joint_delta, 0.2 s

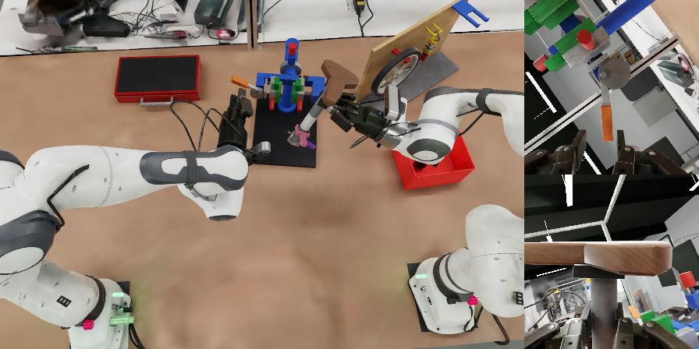R joints -95 26 116 -155 127 114 -148, 421 -164 413, 36 88 31, 92 -27 -30, 28. L joints -30 7 -32 -133 121 111 -15, 481 59 363, 99 -13 -1, 7 59 -81, 36. Camera -164 24 1267, 41 -2 -91, -6 -100 -1

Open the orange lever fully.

R490501447465473406542472 L500500500500500500500499
